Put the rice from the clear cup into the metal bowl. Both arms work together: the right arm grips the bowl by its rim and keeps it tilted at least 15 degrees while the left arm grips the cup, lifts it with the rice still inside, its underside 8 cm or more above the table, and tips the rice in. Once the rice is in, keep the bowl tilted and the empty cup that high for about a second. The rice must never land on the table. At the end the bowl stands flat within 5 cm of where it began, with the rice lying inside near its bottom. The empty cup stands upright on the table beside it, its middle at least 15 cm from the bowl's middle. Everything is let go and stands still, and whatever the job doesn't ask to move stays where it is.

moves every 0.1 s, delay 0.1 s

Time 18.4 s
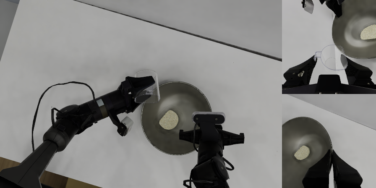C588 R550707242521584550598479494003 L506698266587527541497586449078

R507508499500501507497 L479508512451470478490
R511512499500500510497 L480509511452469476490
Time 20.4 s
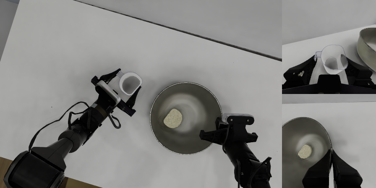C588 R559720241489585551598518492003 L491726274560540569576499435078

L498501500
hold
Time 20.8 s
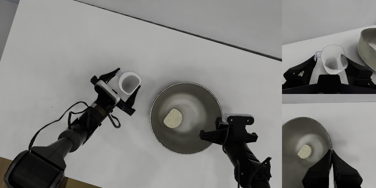C588 R559720241489585551598518492003 L491726274560539570576499435078

R500501499500499500527 L500501499500500500523
R500499501500500500519 L500500499500500500518
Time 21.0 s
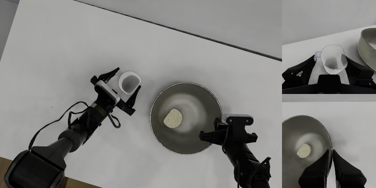C588 R559721240489586550598517494019 L491726274560540570576500435090

R500495504
R499494504501503502500
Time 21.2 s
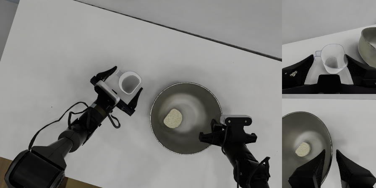C588 R559722239489586550599516495029 L491726274560540570576500435100

R500494504
R500495504
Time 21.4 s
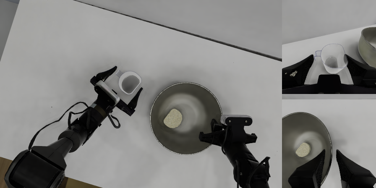C588 R559722239489586550598517493029 L491726274560540570576500435100

R500490499501500500515 L496495495
R501486493500500500515 L491492489
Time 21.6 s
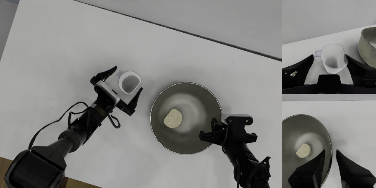C588 R559721240489586550598517493033 L490726274560540570576500435100

R502477487500500500508 L486484483
R503471481 L483476480
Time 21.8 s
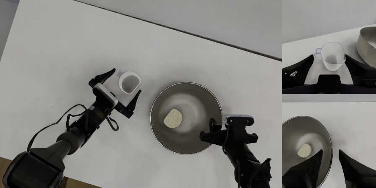C588 R559718239489585551598517493044 L488725271559541570576499436100

R504471478 L483470481
R506472477 L485468482
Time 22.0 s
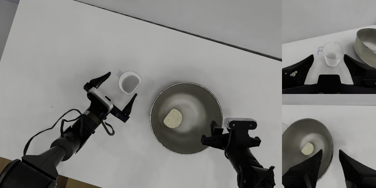C588 R559713237489585552598517493044 L485722268559540570577499436100

R505479481 L490473486
R504485484 L493481489
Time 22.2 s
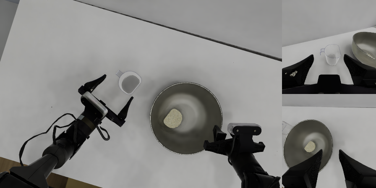C588 R559709235488585552598517493044 L483715266559538571577500436100

R503493489 L497491493
R503497492 L499498496
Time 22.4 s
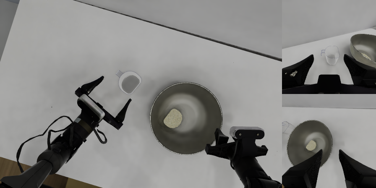C588 R560706233488585552598517493044 L482712264559538571577500436100

R503500494 L500501498
R502500495 L500501498
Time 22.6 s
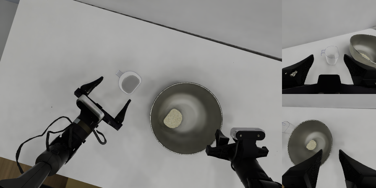C588 R560706233488585551598517493044 L482712264559538571577500436100

R502500495 L500501498
R502500495
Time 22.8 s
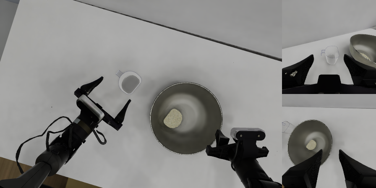C588 R560706232489585551598517493044 L482712264559538571577500436100

R502500496
R501500498
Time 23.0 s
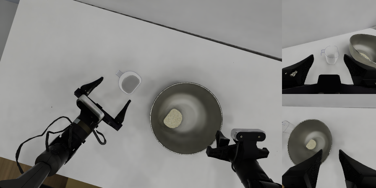C588 R560706232489585551598517493044 L482712264560539570576500435100

hold
hold
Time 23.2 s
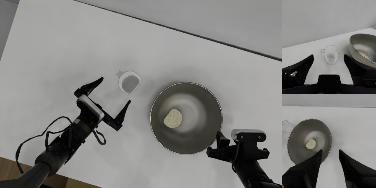C588 R560706231489585551598517493044 L482712264560539570576500435100

hold
hold
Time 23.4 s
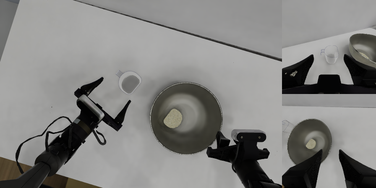C588 R560706231489585551598517493044 L482712264560539570576500435100

hold
hold
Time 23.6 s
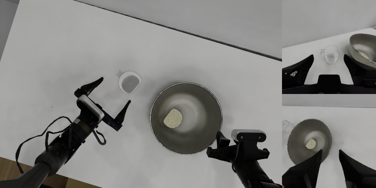C588 R560706231489585551598517493044 L482712264560539570576500435100

hold
hold
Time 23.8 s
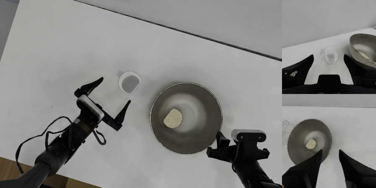C588 R560706231489585551598517493044 L482712264560539570576500435100

hold
hold
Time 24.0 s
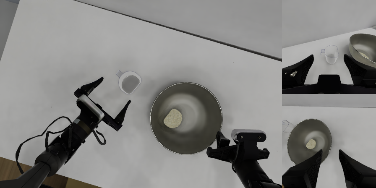C588 R560706231489585551598517493044 L482712264560539570576500435100

hold
hold
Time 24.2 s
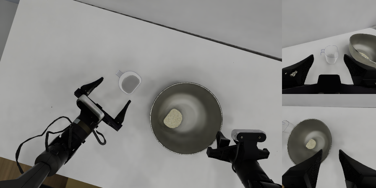C588 R560706231489585551598517493044 L482712264560539570576500435100

hold
hold
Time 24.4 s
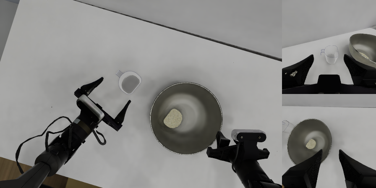C588 R560706231489585551598517493044 L482712264560539570576500435100

done
